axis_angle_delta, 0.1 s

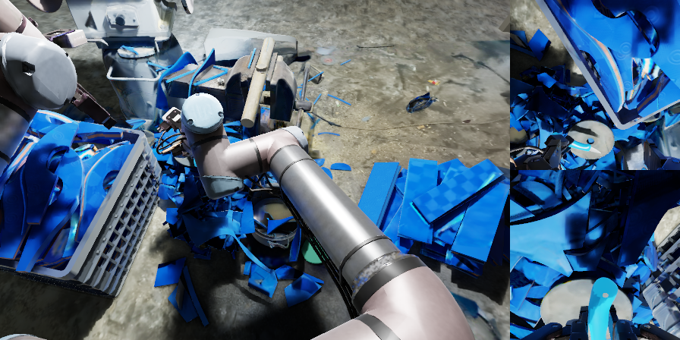R 563 276 221, 33 32 -89, -60 80 7, 24. L 472 423 426, 22 -13 -97, 50 87 0, 87. Camera 127 4 857, 54 12 -83, 23 -97 1

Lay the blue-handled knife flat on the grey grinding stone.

right position: 4.2 1.9 -3.1; rotation: -0.11 0.08 0.99 1.3; gripper: 0.0
left position: 0.0 0.0 0.0; gripper: 8.8
